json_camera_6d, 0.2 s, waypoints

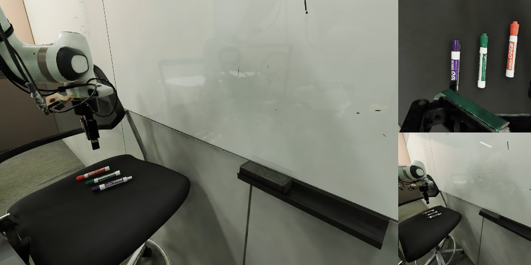R -364 41 730, 1 93 37, -57 -31 77, 89. Camera 310, -1 -93 -37
{"arm": {"position": [-0.364, 0.041, 0.730], "rotation": [-0.824, 0.216, -0.523, -0.566, -0.305, 0.766], "gripper": 0.089}}

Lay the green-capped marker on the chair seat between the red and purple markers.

{"arm": {"position": [-0.366, 0.040, 0.732], "rotation": [-0.833, 0.209, -0.512, -0.553, -0.306, 0.775], "gripper": 0.089}}
